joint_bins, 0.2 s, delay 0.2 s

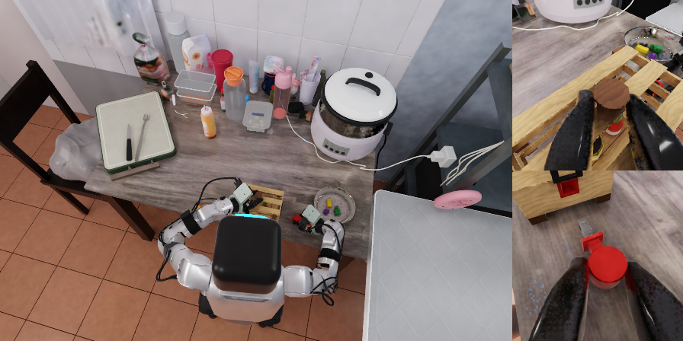R joints -12 -35 -10 16 -5 14 71, 293 -183 30, 46 66 -59, 82 -58 -1, 28. L joints -40 42 -38 -19 -56 36 0, 320 -17 160, 54 -74 -40, -81 -59 0, 24. Camera -176 -20 1191, 51 1 -86, 6 -100 2

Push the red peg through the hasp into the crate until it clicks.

128 128 128 127 128 128 128 0 128 128 128 128 128 128 128 0
